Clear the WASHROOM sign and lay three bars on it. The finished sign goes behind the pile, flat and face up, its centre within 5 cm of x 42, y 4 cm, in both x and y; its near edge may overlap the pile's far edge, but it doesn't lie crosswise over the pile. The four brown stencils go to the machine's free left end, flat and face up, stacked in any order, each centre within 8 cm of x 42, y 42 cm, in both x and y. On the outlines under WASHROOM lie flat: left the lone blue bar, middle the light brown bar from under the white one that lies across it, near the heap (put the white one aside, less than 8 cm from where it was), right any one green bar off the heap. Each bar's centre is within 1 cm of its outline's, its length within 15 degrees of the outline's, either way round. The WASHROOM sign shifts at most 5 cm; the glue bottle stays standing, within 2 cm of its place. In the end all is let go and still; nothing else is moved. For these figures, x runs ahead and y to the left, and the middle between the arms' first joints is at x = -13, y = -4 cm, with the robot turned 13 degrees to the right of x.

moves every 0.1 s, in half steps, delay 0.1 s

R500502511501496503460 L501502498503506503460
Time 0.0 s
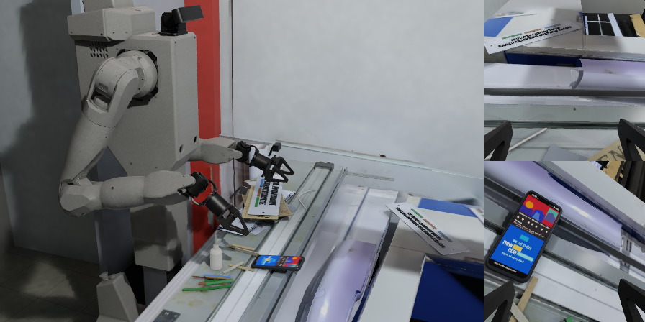C521 R509694604574563477502463407089e368684647 L551693719588536470468499405089e399681767

R498502523501490503460 L503502497504512506460
R496506540502484505460 L509502500508520508460
R493510551503478508460e492496494 L513502499509526508460
R490514561504474511461e494498493 L516500503511530509462
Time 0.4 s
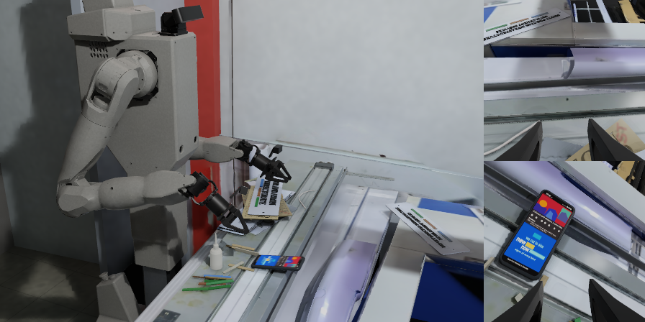C521 R509696610573566484512465407031e367683645 L549696717582543461458499409030e402681773

R492512562504474511477 L516502503513532510478
R494514569506472511500 L516504503512532512500
R494512559502472510500e500498476 L517504501512530512500
R495512557502474510500e507502488 L517502501513530510500
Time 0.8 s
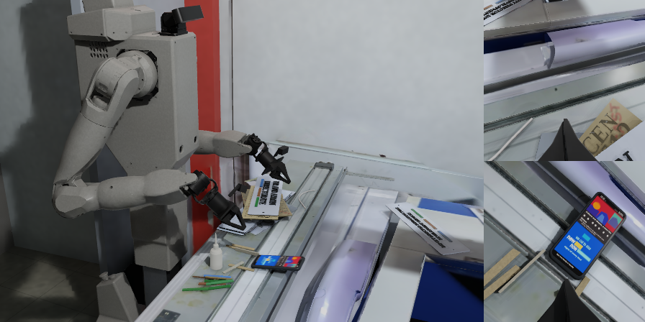C521 R507701624568573502533472410000e365682640 L550698717566555448438501422000e415680788

R497512562505474509500 L516502498513532510500
R495512570506472511500 L516504498512532512500
R494516559502472510500e515504480 L519504502512532512500
R496514553502474510500e521506492 L519502502512532512500e607460575
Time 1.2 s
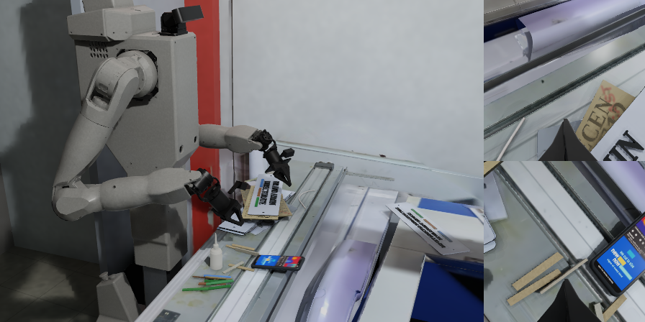C521 R505704637560578518553479418000e366682636 L551701716547565440422499438000e432677802

R499514563505474509500 L519502502513532510500e609452570
R498514569507472510500 L521502503515534511500e612450563
R498514560504472511500 L522502505514534513500e615448553
R498516554502474510500e532510497 L528502506513532510500
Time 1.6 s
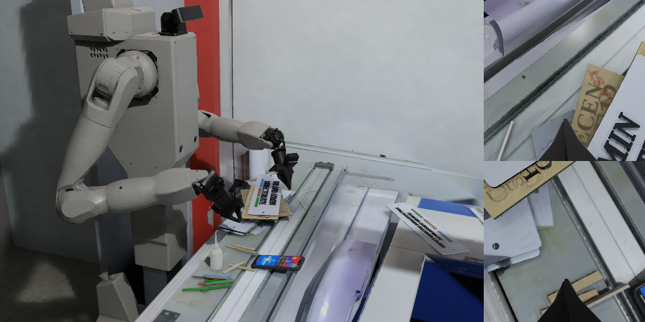C521 R503708651548581533569488429000e370683633 L550705715524574437410494458000e450669814

R499514556502474510500e534512508 L531504505513530510500
R500512564505476509500 L528516501511528509500
R497512562506476507500 L529522499510526507500
R503508532503484503500 L528516501507518503500
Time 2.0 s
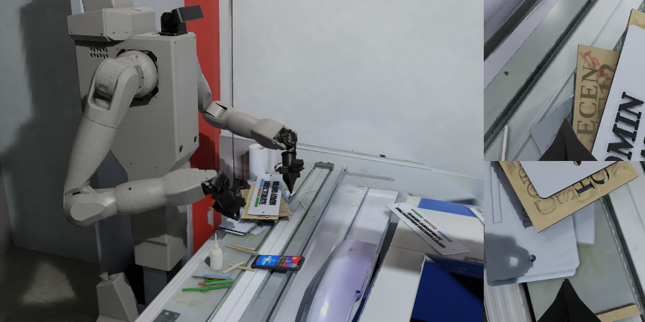C521 R501711663534584543582496443000e376685632 L551710715502581442403487478000e468661819

R504510517501490503500e515506515 L524510500504512502500
R501510518501492503500e511506525 L519512497502508501500
R503508523502494501500 L512516497502508501500
R500508520502494501500 L511512496500506500500e521492496
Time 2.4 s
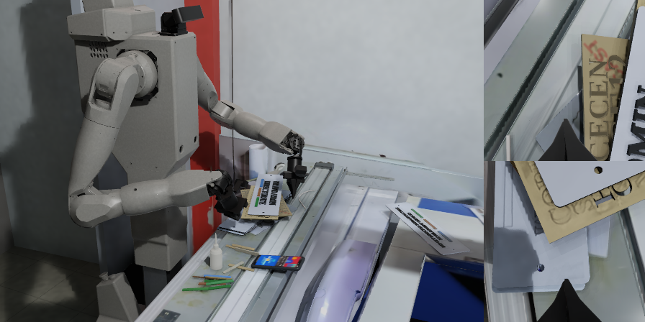C521 R501714667528584547586499450000e380686633 L553715715495583445402484486000e476659817

R501508513 L511508494499504502500
R503506508500498500500 L513502499
R504506506e503504519 L515502500
R503510508500496500500e502504521 L509506495499502497500
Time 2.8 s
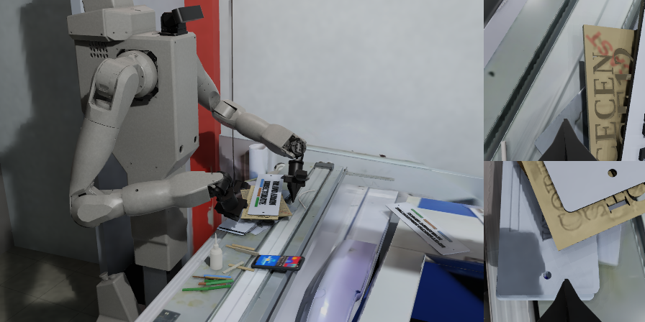C521 R501716669526584548588500452000e380686634 L554718715492584446402483488000e478659816

R502508510 L509506495
R502504505 L507500494
L509494495
L508492497
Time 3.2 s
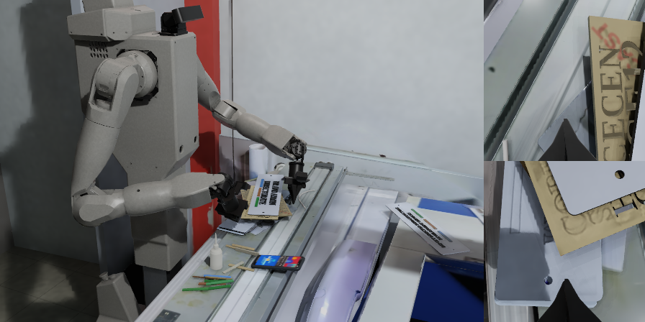C521 R501717670524584549589501454000e381687636 L554720716492584447402483489000e479659816

L507492494
L504494495
L503496497
L502496496
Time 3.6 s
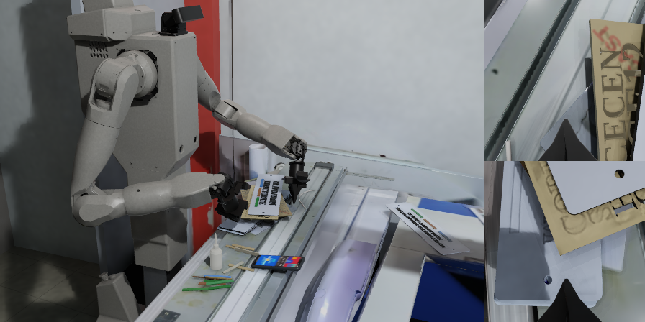C521 R501717670525584549589501454000e381687636 L555720715492584446402484489000e479659816

hold
hold
R496504498
R495508498500502500500
R493514497
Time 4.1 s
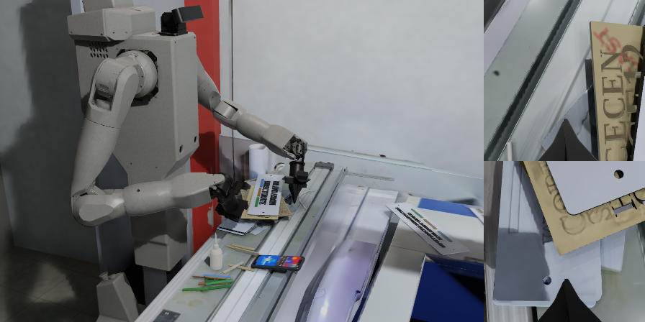C521 R501717670525584548588500453000e380687636 L555720715492584446402484489000e479659816

R493514497
R495512498
R499512497
R500514500
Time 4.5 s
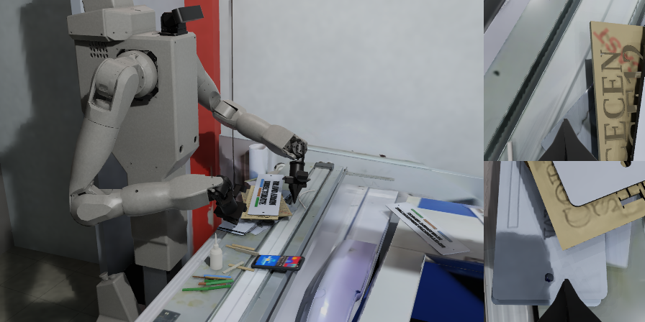C521 R500720670525584548588500453000e379686637 L555720715492584446402484489000e479659816

R500512500e495500511
R497512501
R499514502
R498512499
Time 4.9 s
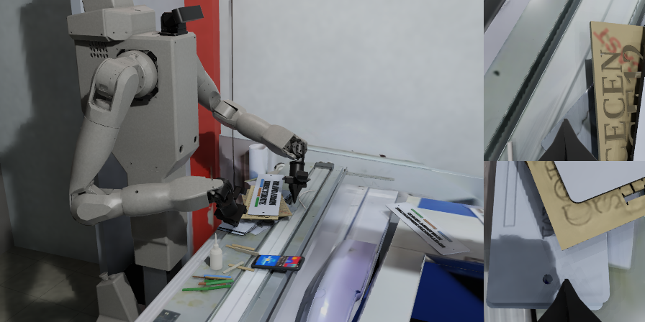C521 R500722670526584548588500453000e378686638 L555720715492584446402484489000e479659816

R500512500
R500514500
R498512499
R498514499
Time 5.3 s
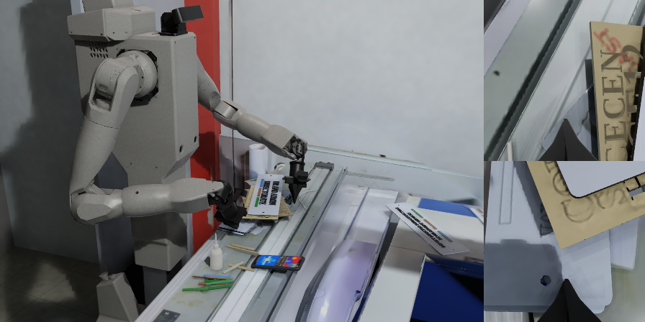C521 R500724670526584548588500453000e378686639 L555720715492584446402484489000e479659816

R498520499
R500500500
R500500500500500500500
hold
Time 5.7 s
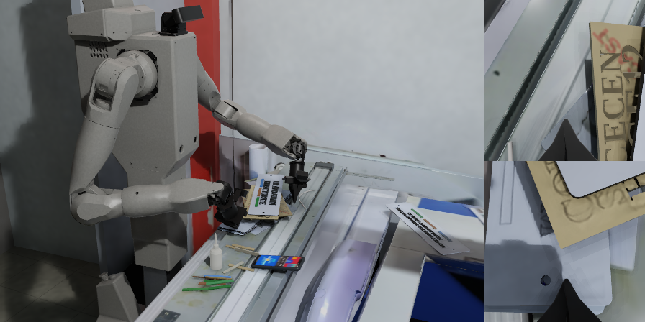C521 R500724670526583549588500453000e378686639 L555720715492584446402484489000e479659816

hold
hold
R498508499 L496510500
R498512499 L491516500
R498518499 L481524498499502502500
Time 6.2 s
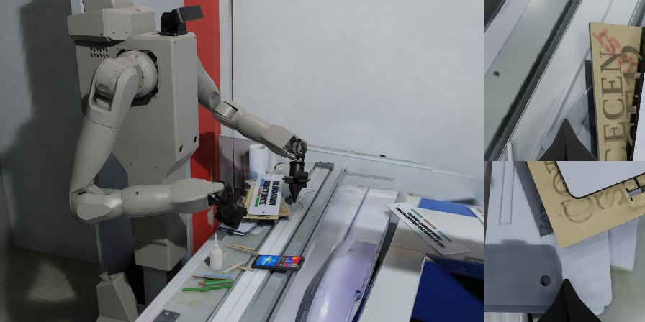C521 R500724670526583549589500454000e378686639 L555720715492584446402484489000e479659816

R500520500 L474532499
R498520499 L474526499
R496520498 L477518498
R496520498 L473508497
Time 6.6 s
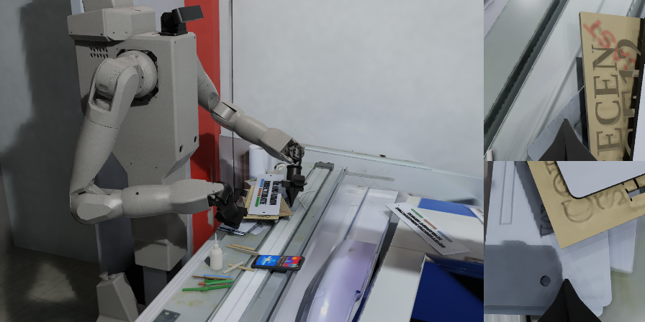C521 R501724670526582550589500454000e378686639 L551724715491583446402483490000e476660816

R496518498 L467504494
R496518498 L455502493
R496518498 L450504493
R496520498 L440504491
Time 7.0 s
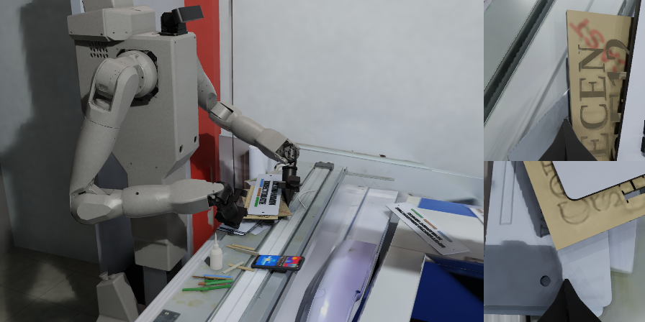C521 R501724670526582550589499454000e378686639 L547724713494584446402486489000e473661817

R496518498 L437506490
R495518498 L443506490
R495518498 L449504493
R495518498 L466504498
